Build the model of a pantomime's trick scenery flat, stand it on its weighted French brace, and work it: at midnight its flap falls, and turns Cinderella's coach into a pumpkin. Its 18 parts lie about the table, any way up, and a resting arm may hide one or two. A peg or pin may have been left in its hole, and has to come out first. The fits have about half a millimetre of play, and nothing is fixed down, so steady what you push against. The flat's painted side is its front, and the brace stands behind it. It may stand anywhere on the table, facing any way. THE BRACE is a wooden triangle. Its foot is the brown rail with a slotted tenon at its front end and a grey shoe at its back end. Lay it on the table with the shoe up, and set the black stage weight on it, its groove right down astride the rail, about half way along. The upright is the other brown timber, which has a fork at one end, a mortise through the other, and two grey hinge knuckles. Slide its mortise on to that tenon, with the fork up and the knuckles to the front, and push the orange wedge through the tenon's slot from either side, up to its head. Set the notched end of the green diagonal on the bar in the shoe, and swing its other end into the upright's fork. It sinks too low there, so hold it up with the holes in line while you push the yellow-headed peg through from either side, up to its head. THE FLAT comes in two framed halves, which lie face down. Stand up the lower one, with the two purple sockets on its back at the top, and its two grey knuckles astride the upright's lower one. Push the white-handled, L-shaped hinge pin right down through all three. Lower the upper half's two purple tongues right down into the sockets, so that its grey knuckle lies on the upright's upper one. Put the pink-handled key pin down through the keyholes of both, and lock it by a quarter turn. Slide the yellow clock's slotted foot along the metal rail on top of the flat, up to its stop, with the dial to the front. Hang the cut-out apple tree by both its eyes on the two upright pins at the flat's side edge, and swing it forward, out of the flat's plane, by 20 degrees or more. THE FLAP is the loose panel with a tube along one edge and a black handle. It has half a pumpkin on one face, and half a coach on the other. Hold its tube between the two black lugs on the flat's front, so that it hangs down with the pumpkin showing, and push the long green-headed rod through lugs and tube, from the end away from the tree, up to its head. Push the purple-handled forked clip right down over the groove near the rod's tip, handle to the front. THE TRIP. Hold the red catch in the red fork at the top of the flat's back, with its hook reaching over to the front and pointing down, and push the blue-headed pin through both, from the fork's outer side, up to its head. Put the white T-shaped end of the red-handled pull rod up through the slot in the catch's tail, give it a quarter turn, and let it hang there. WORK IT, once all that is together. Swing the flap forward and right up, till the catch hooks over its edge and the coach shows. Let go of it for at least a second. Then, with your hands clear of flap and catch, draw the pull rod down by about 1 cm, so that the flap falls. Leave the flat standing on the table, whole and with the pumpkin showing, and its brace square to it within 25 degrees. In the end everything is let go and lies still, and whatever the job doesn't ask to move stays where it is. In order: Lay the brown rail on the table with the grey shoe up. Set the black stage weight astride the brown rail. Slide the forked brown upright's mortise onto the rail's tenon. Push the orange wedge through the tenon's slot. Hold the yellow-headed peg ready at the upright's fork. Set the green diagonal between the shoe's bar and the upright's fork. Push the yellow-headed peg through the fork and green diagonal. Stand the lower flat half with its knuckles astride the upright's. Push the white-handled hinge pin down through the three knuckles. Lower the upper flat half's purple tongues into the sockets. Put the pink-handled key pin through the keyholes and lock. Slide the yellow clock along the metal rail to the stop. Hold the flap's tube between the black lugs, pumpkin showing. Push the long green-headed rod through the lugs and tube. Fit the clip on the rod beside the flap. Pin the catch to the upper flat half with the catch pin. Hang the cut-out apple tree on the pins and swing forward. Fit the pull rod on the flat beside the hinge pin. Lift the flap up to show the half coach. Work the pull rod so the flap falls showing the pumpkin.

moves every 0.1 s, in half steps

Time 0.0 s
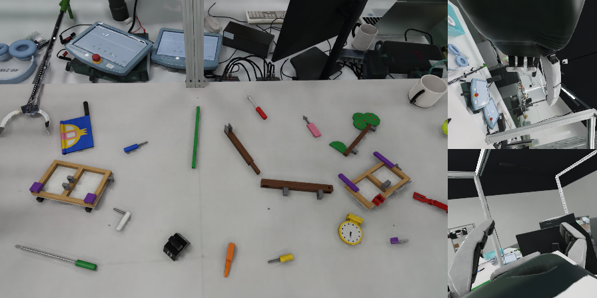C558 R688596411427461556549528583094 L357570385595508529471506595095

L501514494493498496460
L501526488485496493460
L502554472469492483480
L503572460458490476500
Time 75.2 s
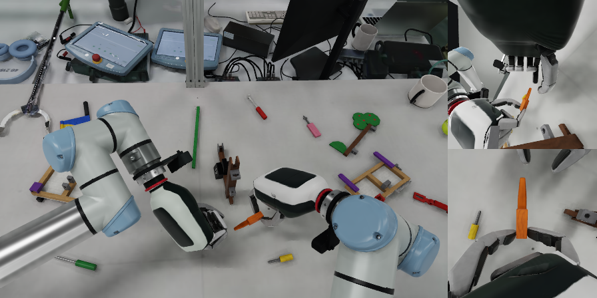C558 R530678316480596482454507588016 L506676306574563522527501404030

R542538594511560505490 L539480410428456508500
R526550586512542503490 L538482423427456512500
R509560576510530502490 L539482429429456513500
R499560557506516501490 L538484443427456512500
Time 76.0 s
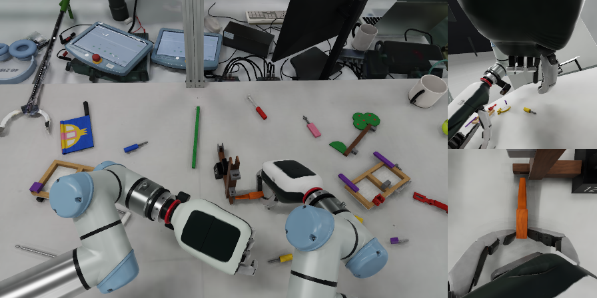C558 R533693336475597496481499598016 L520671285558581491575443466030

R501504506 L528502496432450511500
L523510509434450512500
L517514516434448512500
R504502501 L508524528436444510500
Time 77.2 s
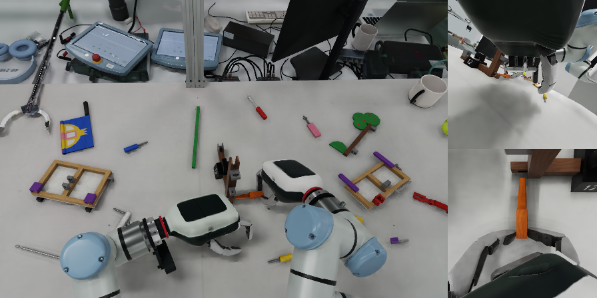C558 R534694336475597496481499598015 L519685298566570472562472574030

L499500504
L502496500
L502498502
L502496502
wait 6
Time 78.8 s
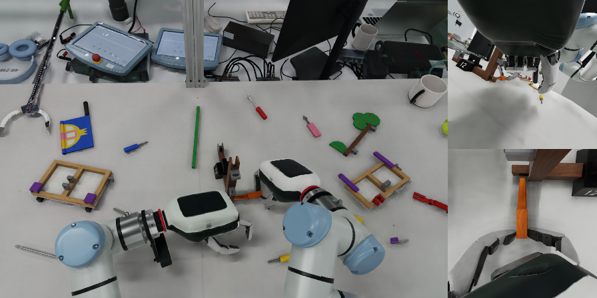C558 R532694336477597495479500598015 L518681297562570465570469564030

R493498496 L480474461514554503500
R493500496 L489476450516556504500
R495500497 L490486436521566507500
R495500497 L489492430525574508500
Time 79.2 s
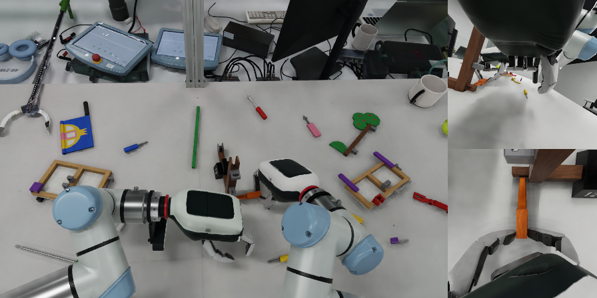C558 R532694336477597495478500598015 L515676287544576453590466529030

R497500497 L478504434531578509500
R497500497 L470510444531576507500
L456518467535576508500
L448524484537574510500
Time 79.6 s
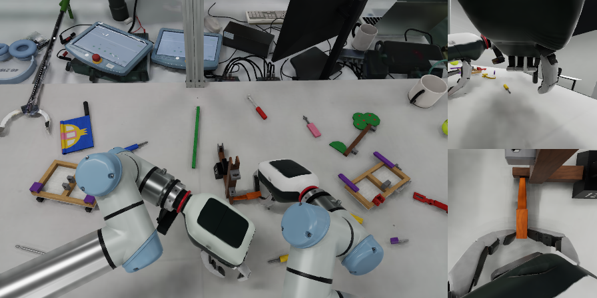C558 R532694336477597495478500598015 L510678278520586453594469483030

L437528516540574513500
L428530537540572513500
L424528571542570514500
L423526587544566514500
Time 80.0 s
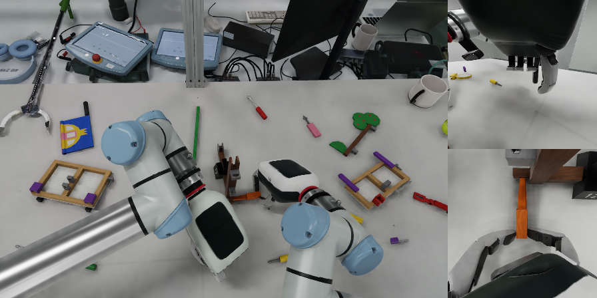C558 R532694336477597495478500598015 L496683286493597478573490432030

L430520609544560516500
L434514618542556516500
L445506625538548515500
L451500624534544514500
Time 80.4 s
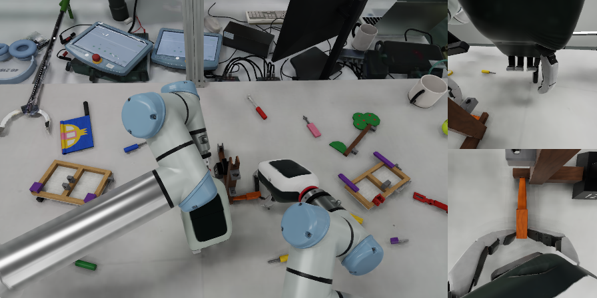C558 R532694336477597495478500598015 L485686307481598509545517412030

L463494619532538513500
L468490614530534513500
L476488607526530512500
L478486604524526512500
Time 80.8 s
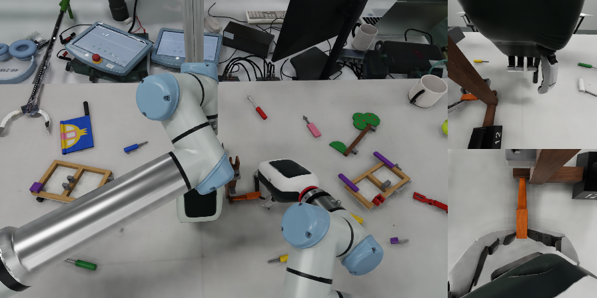C558 R532694336477597495478500598015 L479684328477592530524536410030

L484484589521522509500
L487484575519518506500
L490490551513512505500
L496492536509508504500
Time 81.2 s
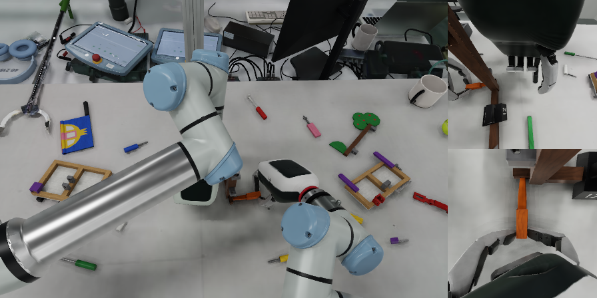C558 R532694336477597495478500598015 L477681340477588543512546412031

L496496518
L498498508
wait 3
R502500502
R505502505500502500490
R505502505
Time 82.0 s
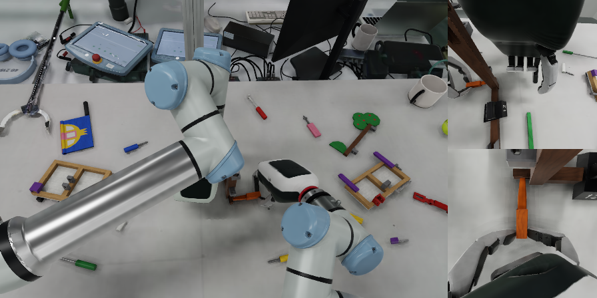C558 R532694336477597495478500598015 L477681342477587544511547413031

R505502505
R503500505
R503500505
R503498503
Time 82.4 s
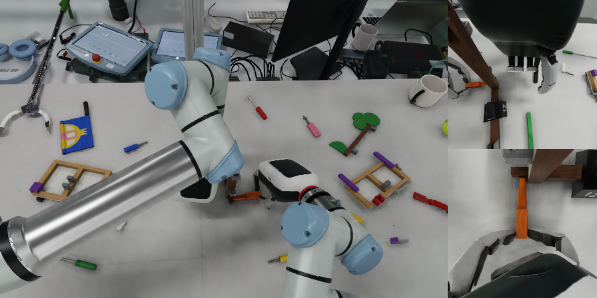C558 R532694336477597495479500598015 L477681342477587544511547413031

hold
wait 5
R500500500500502498490
hold
hold
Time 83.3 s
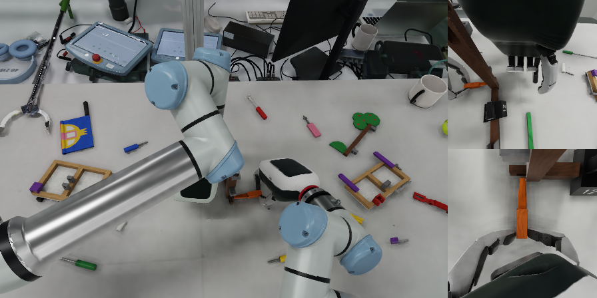C558 R532693336478597496480500598015 L477681342477587544511547413031

R498502498
R497504497
R497504497
R496502499
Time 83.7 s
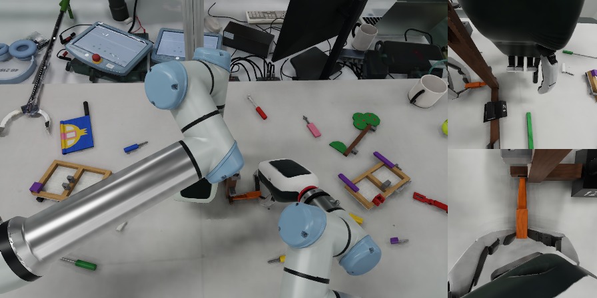C558 R532694336478597496480500598015 L477681342477587544511547413031

R496496499
R496496499
R496498499
R496500501
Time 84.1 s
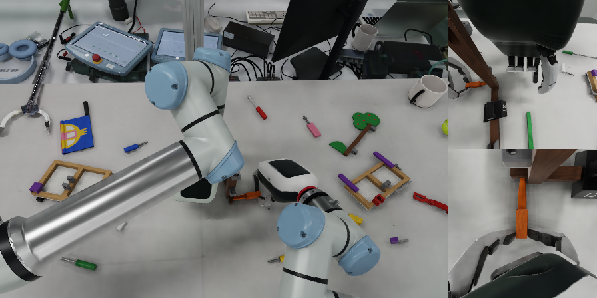C558 R531694336478597496480500598015 L477681342477587544511547413031

R496502501
R496502499
R494500499
R492498498
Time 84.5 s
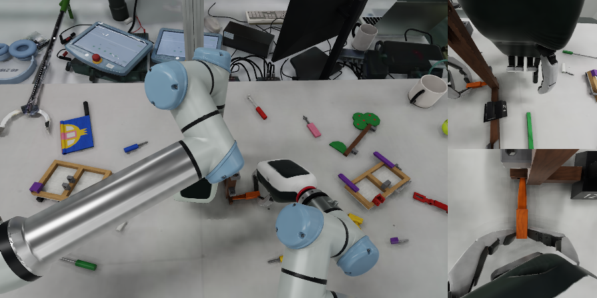C558 R531694336478597496480500598015 L477681342477587544511547413031

R488498497
R492500498
R496500499
hold
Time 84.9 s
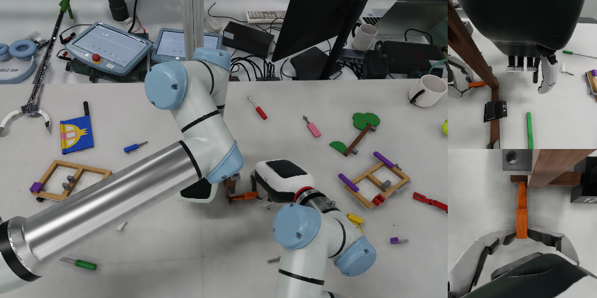C558 R530694336478597496480500598015 L477681342477587544511547413031

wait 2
R492500500
R486500499
R479500495500502500490
R477500495
R475500494
